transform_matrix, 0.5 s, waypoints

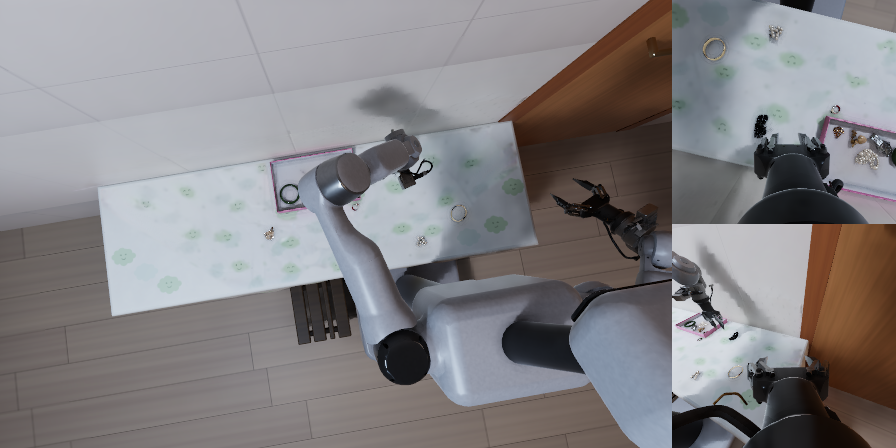R 288 -438 231, 71 33 -62, 40 -92 -3, 88. L 449 70 66, 0 0 -100, -24 97 1, 45. Camera 212 297 1284, 8 -2 -100, -17 -99 0
right matrix: 0.576 0.397 0.714 0.288 0.221 -0.917 0.331 -0.438 0.787 -0.033 -0.616 0.231; gripper: 0.088
left matrix: -0.972 -0.235 -0.002 0.449 -0.235 0.972 0.005 0.070 0.001 0.005 -1.000 0.066; gripper: 0.045

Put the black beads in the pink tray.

left matrix: -0.985 -0.170 -0.002 0.461 -0.170 0.985 0.005 -0.007 0.001 0.005 -1.000 0.057; gripper: 0.047
